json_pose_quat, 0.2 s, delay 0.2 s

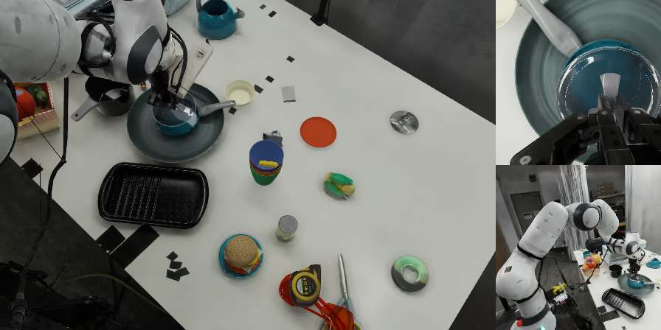R 690 -29 91, 5 -5 -100, -100 6 -5, 12. Camera 192 -431 929, 43 17 -88, 39 -92 1
{"arm": {"position": [0.690, -0.029, 0.091], "rotation": [0.000, -0.686, 0.727, -0.034], "gripper": 0.012}}

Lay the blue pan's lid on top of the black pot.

{"arm": {"position": [0.687, 0.039, 0.132], "rotation": [-0.001, -0.664, 0.748, -0.018], "gripper": 0.000}}
